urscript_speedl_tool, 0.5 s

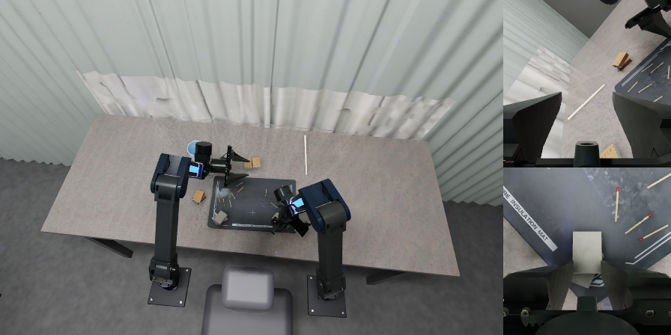R 122 1127 367, -8 99 13, 66 -4 75, 32. L -23 983 534, 99 17 1, -13 77 -63, 57. Camera 1161, 0 88 48, 100 0 0

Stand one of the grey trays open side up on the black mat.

speedl(in_tool([0.014, 0.006, -0.065, -0.03, 0.11, -0.08]), a=5) # right
rq_move(191) # right
speedl(in_tool([0.056, 0.004, 0.021, -0.02, -0.01, 0.08]), a=5) # left
rq_move(81) # left
